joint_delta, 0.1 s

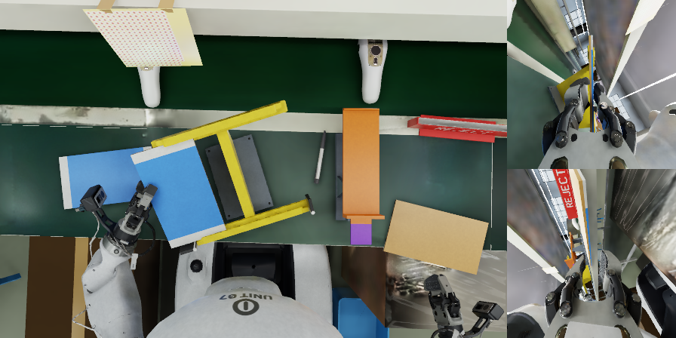R joints 43 69 -59 -57 61 -46 72, 38 -493 4, 96 11 -24, -25 6 -97, 26. L joints 115 -99 -115 -93 -19 -53 -68, 276 226 150, 81 -52 26, -37 -12 92, 6. Camera 298 -12 962, 3 1 -100, 0 -100 -1

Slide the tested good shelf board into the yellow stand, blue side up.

R500500500500500500500501 L498497502499503500500494
